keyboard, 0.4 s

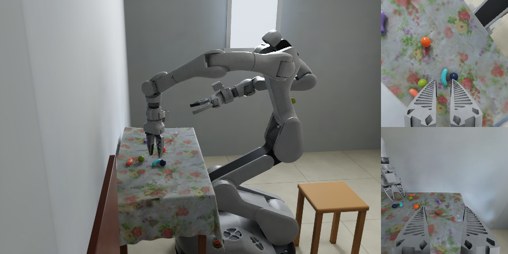R 15 639 2056, -93 36 -10, -11 -1 99, 119. L -171 754 1687, 0 100 0, 82 0 -57, 46. Camera 811, 0 34 94, 100 0 0

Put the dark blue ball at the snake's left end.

L> d5 r6 s2 q14 z2
